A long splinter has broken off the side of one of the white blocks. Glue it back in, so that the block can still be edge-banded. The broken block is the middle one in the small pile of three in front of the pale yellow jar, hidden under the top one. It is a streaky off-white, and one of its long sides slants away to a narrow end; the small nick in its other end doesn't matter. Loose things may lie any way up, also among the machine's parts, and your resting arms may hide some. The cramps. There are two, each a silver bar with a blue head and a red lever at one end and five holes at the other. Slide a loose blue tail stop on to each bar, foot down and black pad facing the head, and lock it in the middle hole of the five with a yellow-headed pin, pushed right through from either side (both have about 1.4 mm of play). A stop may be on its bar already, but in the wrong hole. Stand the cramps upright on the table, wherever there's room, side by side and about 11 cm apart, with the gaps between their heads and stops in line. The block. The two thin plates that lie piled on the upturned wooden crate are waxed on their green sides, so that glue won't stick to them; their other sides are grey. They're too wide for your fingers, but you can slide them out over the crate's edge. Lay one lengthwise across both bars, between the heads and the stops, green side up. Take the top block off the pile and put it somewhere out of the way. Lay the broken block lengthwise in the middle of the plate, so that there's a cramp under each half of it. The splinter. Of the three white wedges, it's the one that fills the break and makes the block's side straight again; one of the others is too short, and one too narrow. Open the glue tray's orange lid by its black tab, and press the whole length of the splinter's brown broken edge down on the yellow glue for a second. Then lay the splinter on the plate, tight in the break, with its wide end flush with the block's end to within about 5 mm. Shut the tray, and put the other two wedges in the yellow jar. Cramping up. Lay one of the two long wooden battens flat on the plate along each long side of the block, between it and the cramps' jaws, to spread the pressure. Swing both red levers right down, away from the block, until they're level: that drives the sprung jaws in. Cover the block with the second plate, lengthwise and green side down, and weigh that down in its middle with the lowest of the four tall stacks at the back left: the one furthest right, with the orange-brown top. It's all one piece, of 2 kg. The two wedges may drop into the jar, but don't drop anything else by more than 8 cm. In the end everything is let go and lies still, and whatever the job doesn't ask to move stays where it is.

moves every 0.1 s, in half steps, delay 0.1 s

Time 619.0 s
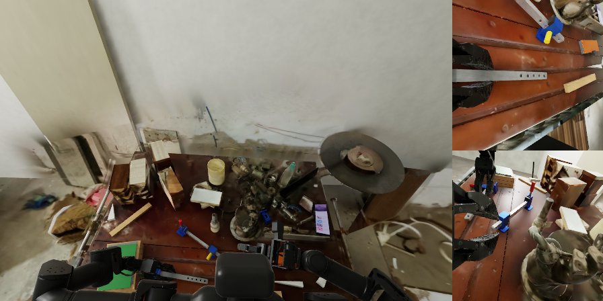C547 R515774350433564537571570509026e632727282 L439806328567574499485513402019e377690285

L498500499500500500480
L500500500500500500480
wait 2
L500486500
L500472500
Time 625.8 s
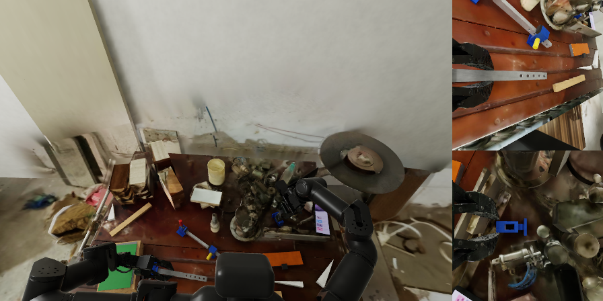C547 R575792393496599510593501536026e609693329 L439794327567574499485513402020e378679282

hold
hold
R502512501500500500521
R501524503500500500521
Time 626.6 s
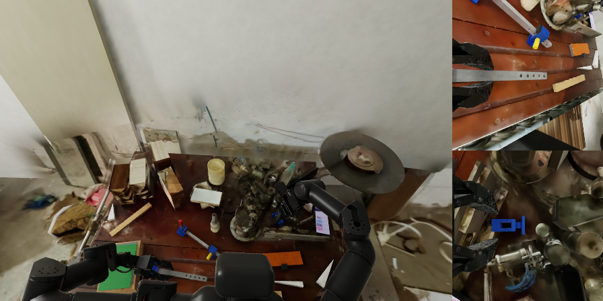C547 R575797393496599511594500535047e609696330 L439794327567574499485513402020e378679282

R496526499
R499524497
R499520497
R500520500
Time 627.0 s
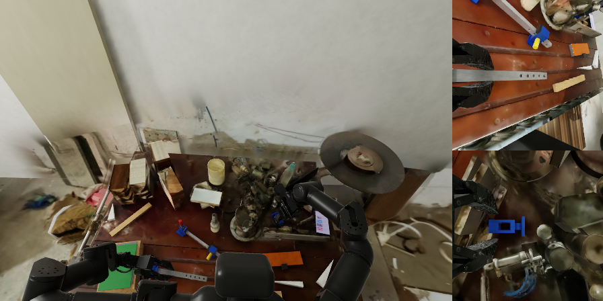C547 R575801393496599510593500536047e608698330 L439794327567574499485513402020e378679282

R499514497497500501460
R499508497497500501460
R500502500500500500461
R501502498500500500475
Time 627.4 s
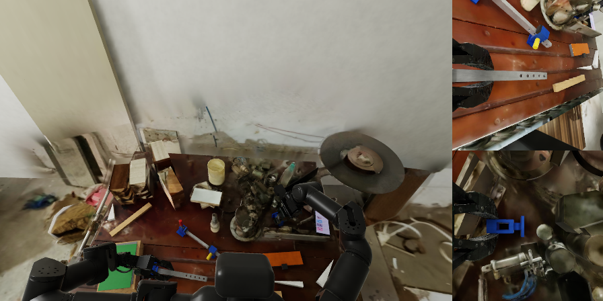C547 R574803394496599510593501536026e607698331 L439794327567574499485513402020e378679282

R499502497500500500475
R499502497500500500475
hold
hold
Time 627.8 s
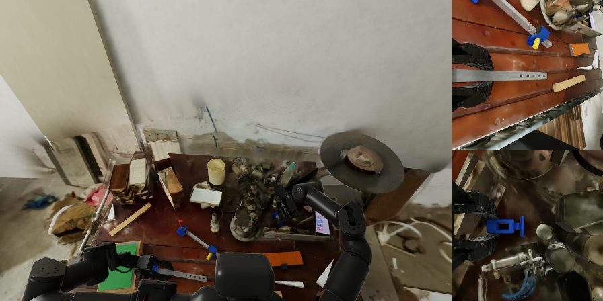C547 R575803394496599510593500536026e608698331 L439794327567574499485513402020e378679282

R499488497
R499474497
R500440504
R500412511
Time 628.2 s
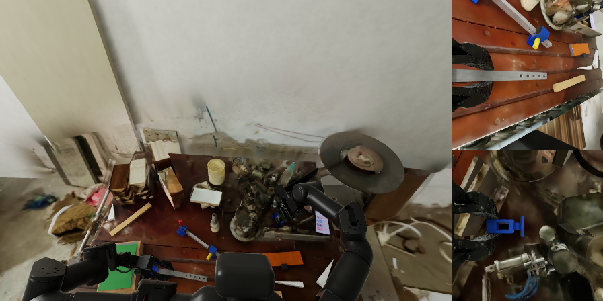C547 R574800392496600508593501536026e608697330 L439794327567574499485513402020e378679282

R499436515
R501472513
R501494503
R501496503
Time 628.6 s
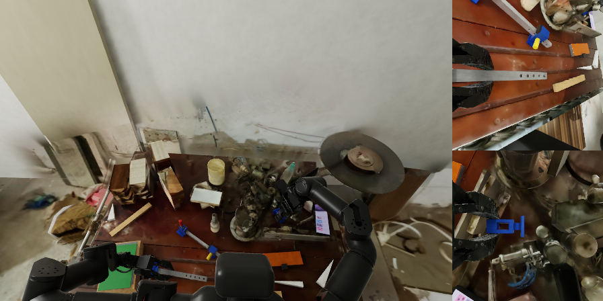C547 R574791393496599509593501536026e609693330 L439794327567574499485513402020e378679282

R500496504
R500496504
R500496504
R501496503
hold
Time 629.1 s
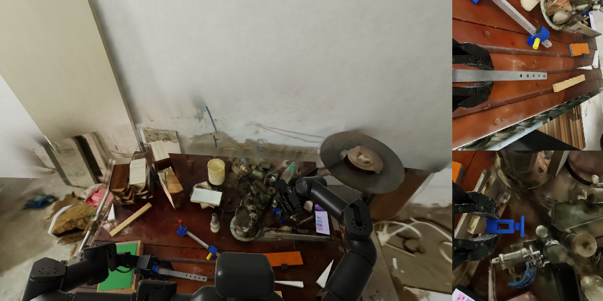C547 R574791393496599510593500536026e609693330 L439794327567574499485513402020e378679282

hold
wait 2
L508496497497496497490e502496501
L530486490490486492490e504486501
L554476476479474488490e509474505
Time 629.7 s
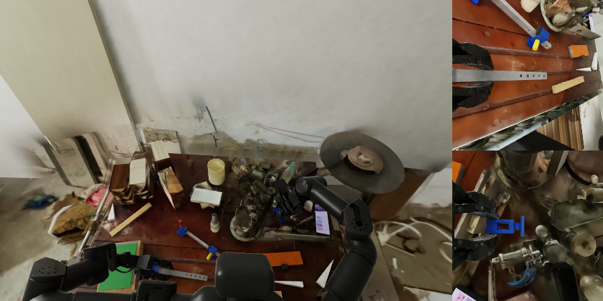C547 R574791393496599510593500536026e609693330 L440793328569573500488511401020e379678282

L570472462468462484490e512464509
L574472451460456483490e514460514
L571476441454454487490e517458517
L563482434450456492490e520458520
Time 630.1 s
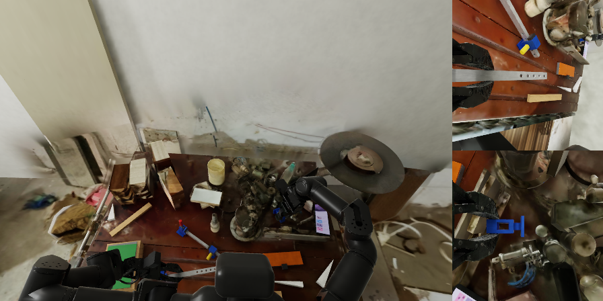C547 R575791393496599510593500536026e609693330 L454787322576565506518489402020e381672284

L556488431451462494490e519464522
L542492439458470497490e516474521
L527494457475482499490e510482514
L511498476489494500490e506492507
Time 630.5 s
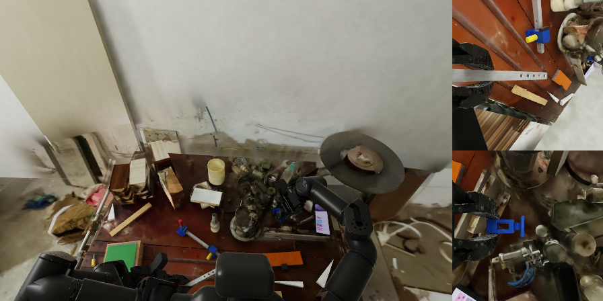C547 R575791393496599510593500536026e609693330 L463785312576565507541461418020e384665287

L504500489
L502500494
L502498494
L501498496
